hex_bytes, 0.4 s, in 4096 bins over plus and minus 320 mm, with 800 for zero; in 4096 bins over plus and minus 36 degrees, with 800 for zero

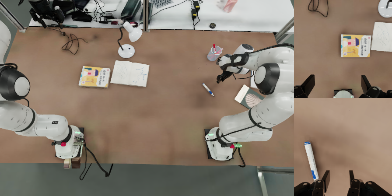R 591 1143 601, -6 99 -13, 89 12 45, 42. L -501 723 700, 1 100 -9, 100 -1 -6, 89. Camera 1216, 2 93 37, 100 -2 0

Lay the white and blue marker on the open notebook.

7ED69782D73B8976C5858800800800800800800000
